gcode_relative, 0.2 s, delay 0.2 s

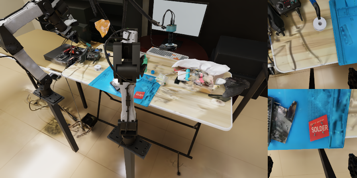R 305 -157 169, 16 -4 -99, 9 -99 6, 94. L 276 292 283, 44 -4 -90, -9 -100 0, 94. Camera -328 -538 702, 64 39 -66, 52 -85 0

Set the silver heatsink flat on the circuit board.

T1 G91 G1 X-3.2 Y-13.8 Z-0.6 A0.0 B0.2 C1.7 S94.0
T2 G91 G1 X5.3 Y-47.0 Z-23.2 A-1.8 B0.9 C1.4 S94.0
